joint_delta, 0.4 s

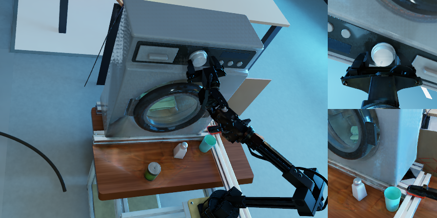R joints 40 -28 24 -86 38 66, 295 119 433, 100 0 0, 0 94 -35, 50. Camera -203 497 918, 54 -37 -75, -21 -93 31

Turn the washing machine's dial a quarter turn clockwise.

R501501500500497501450
